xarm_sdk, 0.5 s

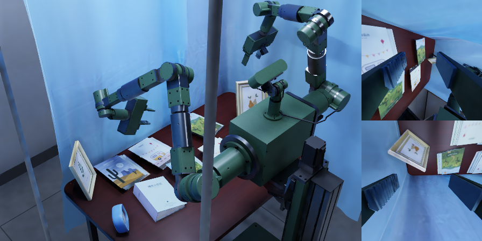R 383 -350 342, 29 3 -96, 1 100 3, 86. L 515 136 208, 12 -82 -56, 7 -56 83, 51. Camera -753 1144 1496, 57 -53 -63, -68 -73 0
right.set_servo_cartesian([383.5, -349.8, 342.5, 178.2, 16.7, 179.0])
right.set_gripper_position(850)
left.set_servo_cartesian([515.0, 136.3, 208.0, 124.1, -0.2, 7.9])
left.set_gripper_position(503)

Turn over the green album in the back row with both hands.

right.set_servo_cartesian([413.4, -232.1, 303.6, 193.9, 11.2, 186.4])
left.set_servo_cartesian([514.8, 137.6, 138.7, 124.1, 0.1, 8.6])
left.set_gripper_position(0)
